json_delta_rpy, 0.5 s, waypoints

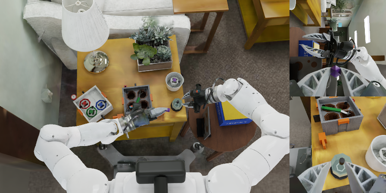R 445 -181 116, 12 67 -73, 99 -17 0, 32. L 372 -67 208, 32 -95 3, -1 3 100, 15. Camera -11 26 1423, 35 0 -94, -4 -100 -1

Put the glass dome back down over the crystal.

{"right": {"position": {"x": 7.5, "y": -4.6, "z": -10.8}, "rotation": {"roll": -2.9, "pitch": 0.8, "yaw": 0.4}}, "left": {"position": {"x": -0.1, "y": 0.1, "z": 0.2}, "rotation": {"roll": 0.0, "pitch": 0.0, "yaw": -0.1}, "grip": 0.09}}
